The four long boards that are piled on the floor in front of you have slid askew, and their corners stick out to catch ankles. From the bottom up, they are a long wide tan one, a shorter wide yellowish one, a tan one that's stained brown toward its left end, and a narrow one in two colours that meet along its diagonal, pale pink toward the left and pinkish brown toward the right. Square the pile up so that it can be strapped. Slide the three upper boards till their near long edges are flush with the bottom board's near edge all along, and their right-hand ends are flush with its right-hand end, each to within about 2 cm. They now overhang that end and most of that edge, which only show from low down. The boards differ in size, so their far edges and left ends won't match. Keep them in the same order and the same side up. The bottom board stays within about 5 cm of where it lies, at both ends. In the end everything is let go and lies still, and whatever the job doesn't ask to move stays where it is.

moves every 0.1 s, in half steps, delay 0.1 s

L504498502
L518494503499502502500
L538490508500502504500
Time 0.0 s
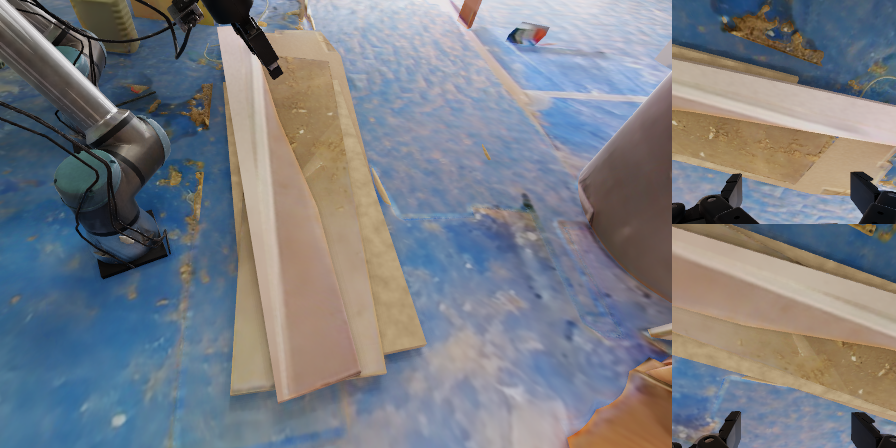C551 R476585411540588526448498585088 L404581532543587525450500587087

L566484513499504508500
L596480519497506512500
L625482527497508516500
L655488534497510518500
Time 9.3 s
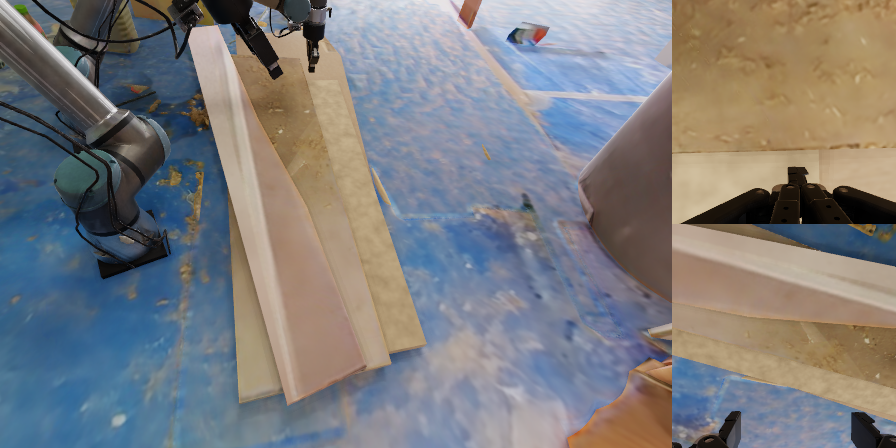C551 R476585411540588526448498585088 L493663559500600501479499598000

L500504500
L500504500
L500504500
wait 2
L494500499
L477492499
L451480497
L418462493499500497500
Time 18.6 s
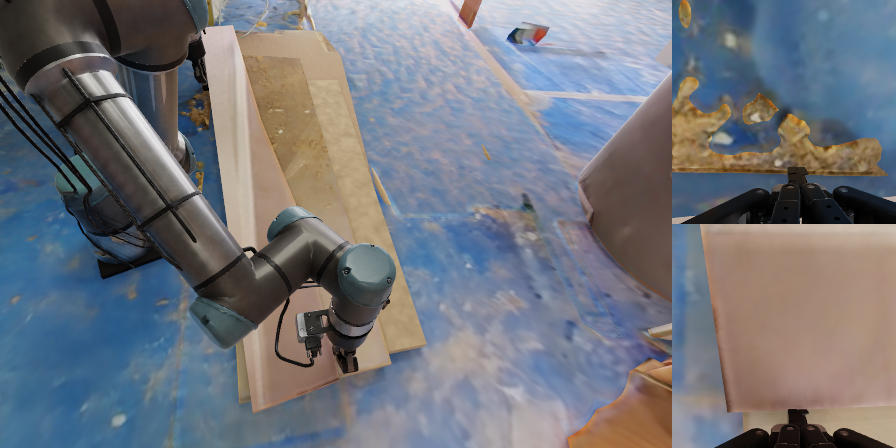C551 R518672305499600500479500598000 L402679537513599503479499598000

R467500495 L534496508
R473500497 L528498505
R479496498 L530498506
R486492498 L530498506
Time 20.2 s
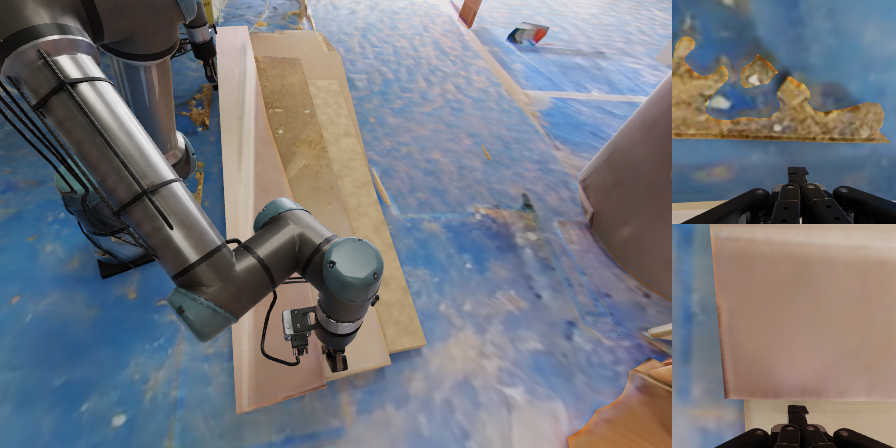C551 R514667304499600500479500598000 L409679539513599503479499598000

R504488502 L508498501
R504488502 L508498501
R504488502 L506498502
R504488502 L506498502
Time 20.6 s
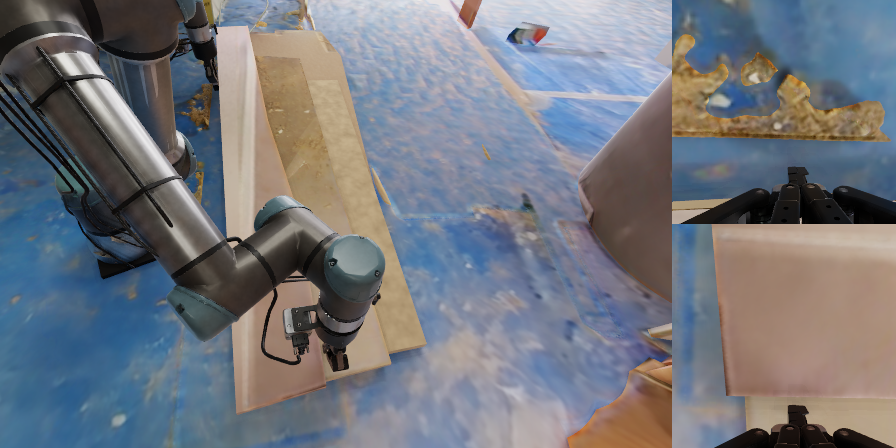C551 R514666305499600500479500598000 L410679539513599503479499598000

R504488502 L506498502
R504490502 L506498502
R504490502 L508498501
R504490502 L508498501
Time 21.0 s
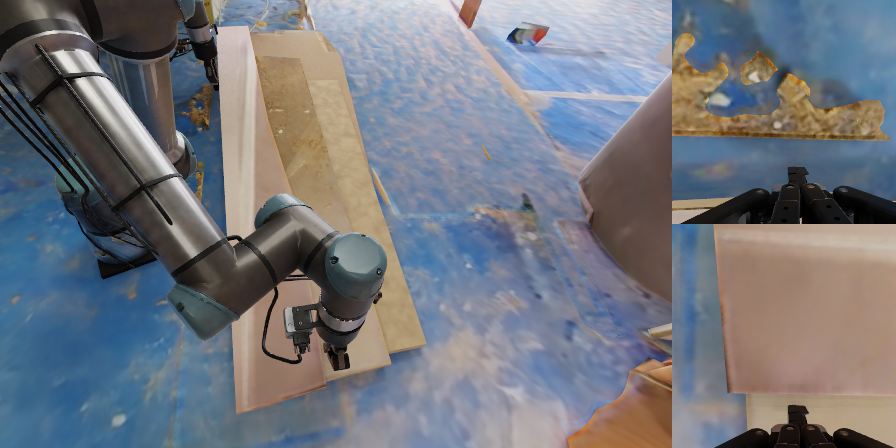C551 R515665305499600500479500598000 L410679539513599503479499598000

R504488502 L508498501
R502490501 L506498501
R502492501 L506498502
R502494501 L504498502
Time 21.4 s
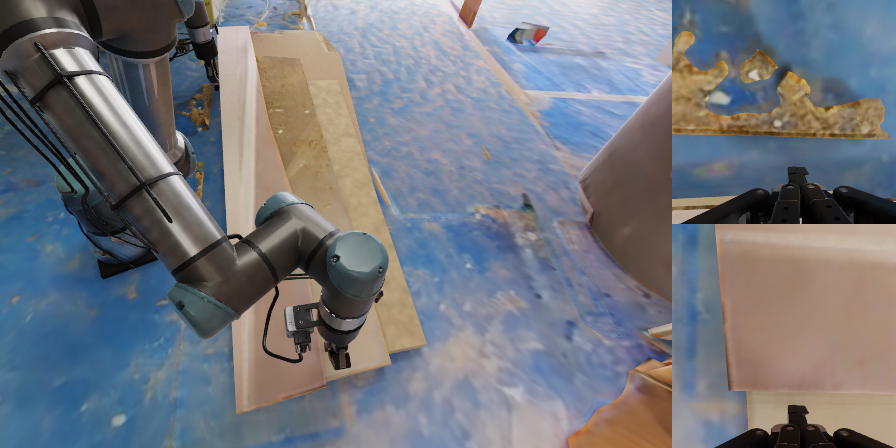C551 R515664305499600500479500598000 L410679539513599503479499598000

R502496501 L504498502
L504498502
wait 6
R483498495501500498500
R435492483503500497500
R370488473506500492500
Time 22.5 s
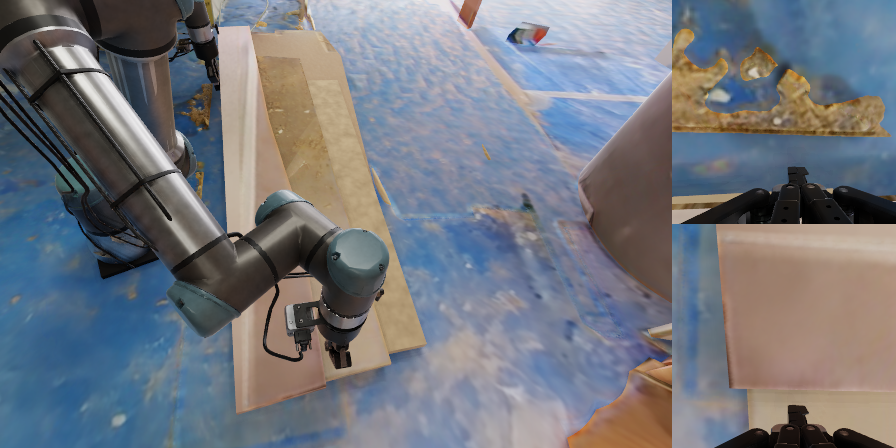C551 R514663304500600500479500598000 L411679539513599503479499598000

R304488471507500488500
R254492480507500483500
R296498489505500487500
R289508510504500484500
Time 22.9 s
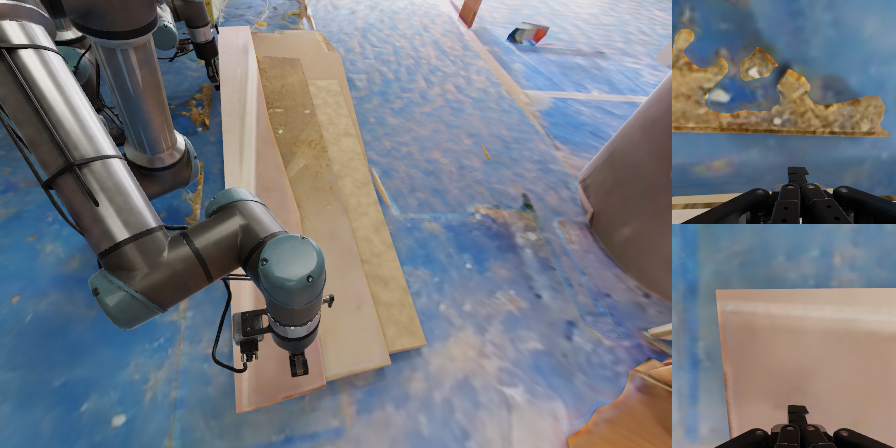C551 R491661301505600503479498598000 L411679539513599503479499598000

R299518527502500486500
R313526540500500485500
R350526540499500487500
R399522533499500491500
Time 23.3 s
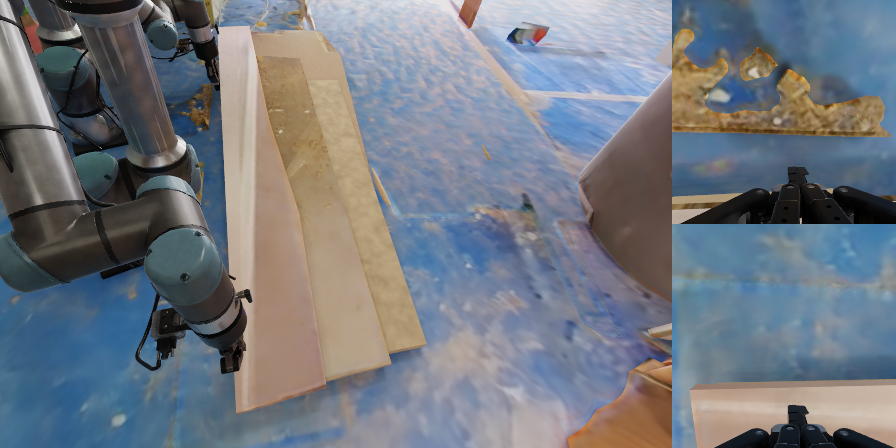C551 R468663303511599503479499598000 L411679539513599503479499598000

R440516522499500493500
R470510513
R486506507
R494504504
